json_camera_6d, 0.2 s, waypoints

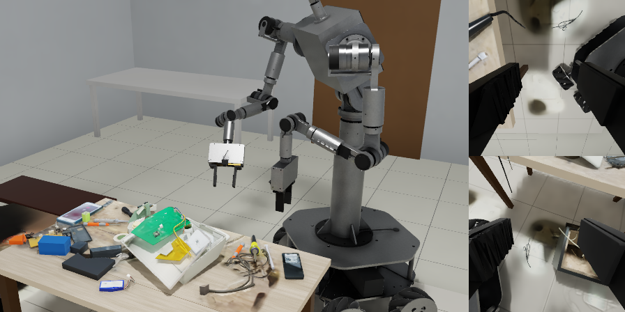R -40 110 2029, -8 94 -33, -99 -4 10, 67. L 174 171 1806, 0 94 35, 46 -31 83, 59. Base. Head 0 42. Camera 885, 0 -94 -34
{"right": {"position": [-0.040, 0.110, 2.029], "rotation": [-0.084, -0.334, -0.939, -0.994, -0.043, 0.105], "gripper": 0.067}, "left": {"position": [0.174, 0.171, 1.806], "rotation": [-0.890, -0.163, 0.426, 0.457, -0.311, 0.834], "gripper": 0.059}, "base": [0.000, 0.000, 0.000], "head": [0.000, 0.734]}

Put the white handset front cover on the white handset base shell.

{"right": {"position": [-0.040, 0.109, 2.029], "rotation": [-0.085, -0.333, -0.939, -0.993, -0.044, 0.106], "gripper": 0.066}, "left": {"position": [0.175, 0.171, 1.806], "rotation": [-0.894, -0.164, 0.417, 0.448, -0.312, 0.838], "gripper": 0.058}, "base": [0.020, -0.001, -0.004], "head": [0.000, 0.734]}
